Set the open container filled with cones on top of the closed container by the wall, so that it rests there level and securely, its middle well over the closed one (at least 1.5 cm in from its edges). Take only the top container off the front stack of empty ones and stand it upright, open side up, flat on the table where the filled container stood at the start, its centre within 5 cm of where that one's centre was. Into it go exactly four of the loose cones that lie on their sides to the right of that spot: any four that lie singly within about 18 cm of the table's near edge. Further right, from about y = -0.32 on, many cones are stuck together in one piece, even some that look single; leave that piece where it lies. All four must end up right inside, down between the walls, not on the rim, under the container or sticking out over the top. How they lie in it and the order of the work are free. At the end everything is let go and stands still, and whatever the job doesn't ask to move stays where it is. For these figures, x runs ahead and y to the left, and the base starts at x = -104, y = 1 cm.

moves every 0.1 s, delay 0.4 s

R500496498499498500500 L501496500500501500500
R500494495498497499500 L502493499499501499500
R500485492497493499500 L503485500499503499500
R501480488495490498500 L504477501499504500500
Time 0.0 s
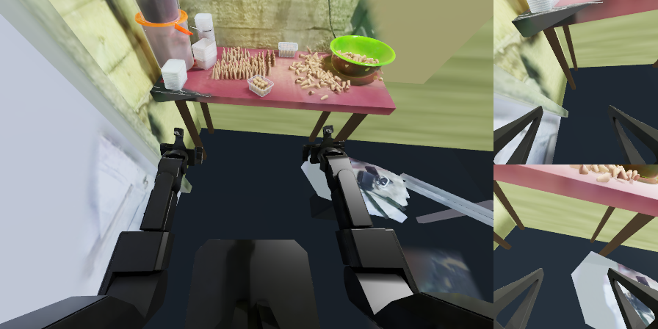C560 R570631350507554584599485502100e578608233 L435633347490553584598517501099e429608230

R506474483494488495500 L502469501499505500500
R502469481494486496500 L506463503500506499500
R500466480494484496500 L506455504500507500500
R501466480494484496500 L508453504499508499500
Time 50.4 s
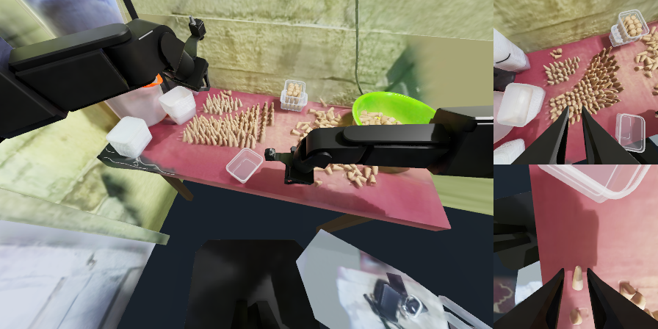C560 R531615302481598503520501598033e613540288 L469571355527582550588500452019e393527288

R503501500500500500492
R501500501500500500492
R501500501500500499494
R500500500500500500495
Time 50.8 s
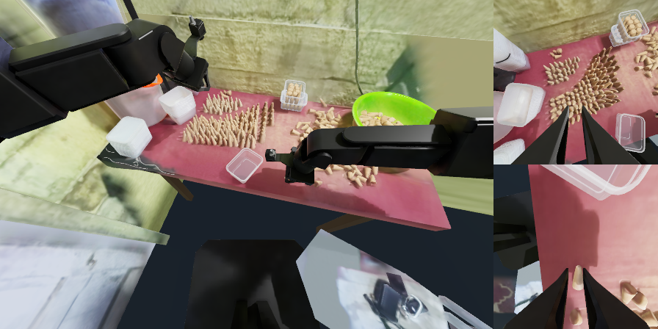C560 R531615302481598503520500598021e613540288 L469571355527582550588500452019e393527288

hold
hold
hold
hold
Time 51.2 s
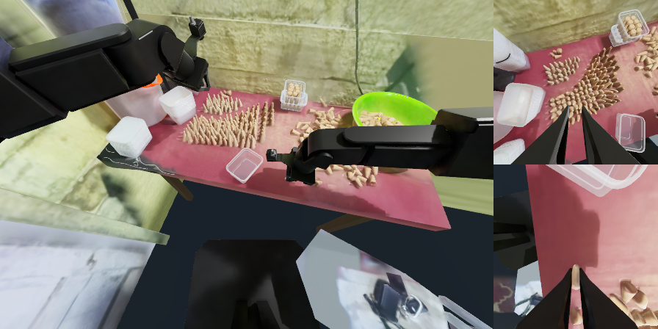C560 R532615302481598503520500598011e614540287 L469571355527582550588500452019e393527288

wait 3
R500492500
R500484500
R497469501
R492456502
R477460505502505502500
R466472504502510502500
R462483498500506503500
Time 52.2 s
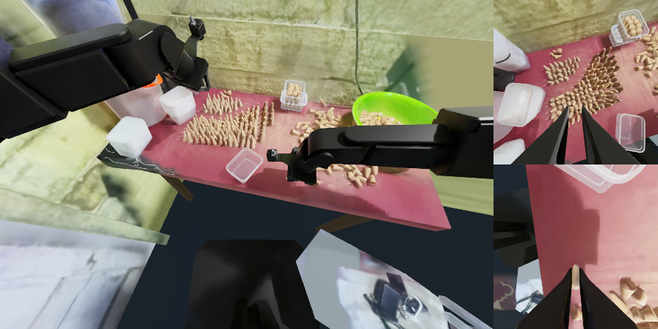C560 R533613301484599502521502598011e614538288 L469571355527582550588500452019e393527288

R455487494500504504500
R458492497499509502500
R453494497499508502500e455505526
R451493498500508502500e452501526
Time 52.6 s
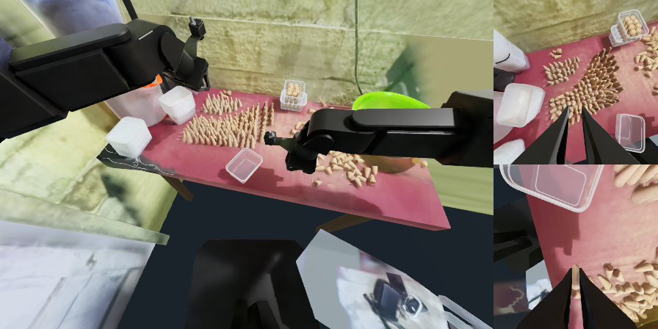C560 R526602305485599507534498594011e609536291 L469571355527582550588500452019e393527288

R456493500500508500500
R458493503501509501500
R459497503501510501500
R460501502500510501500e452496515
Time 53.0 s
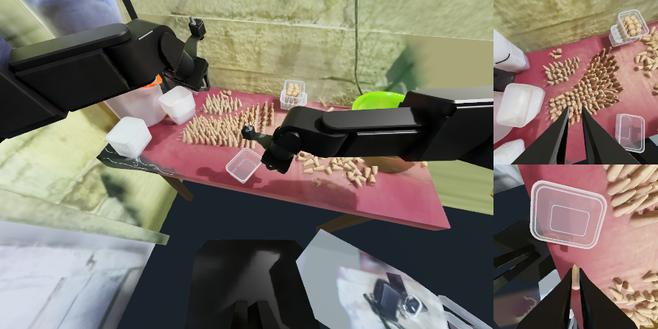C559 R512600307485599509548500588011e596540301 L469570357527582550588500452019e393526289

R473501499499505501500e467490511
R488509499
R493513503
R496516501
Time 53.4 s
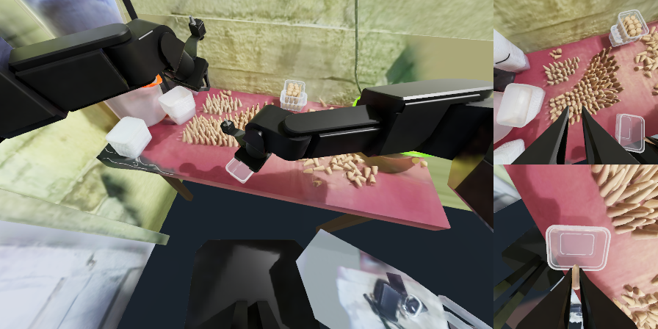C559 R500600308486598511561500580011e582541307 L469570357527582550588500452019e393526289

R497515497
R496511498e494500501
R496510498e494499501
R497508497
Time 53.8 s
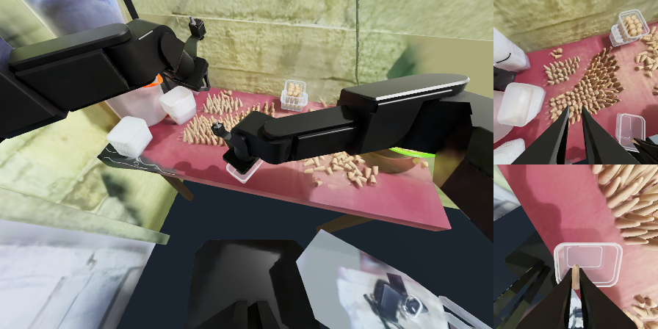C560 R495606307487599511563500577011e574542307 L469571355527582550588500452019e393527288

R494505499
R494503498
R494505496
R493505496
